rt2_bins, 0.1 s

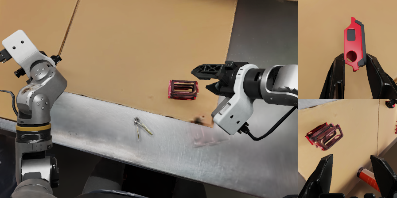R 292 -63 162, 15 67 -73, 21 70 68, 49. L 310 333 29, 46 60 -65, 79 -61 -1, 24. Camera 103 4 721, 23 5 -97, 21 -98 0

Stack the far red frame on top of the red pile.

0 128 128 128 128 128 128 100 127 120 131 124 125 119 216
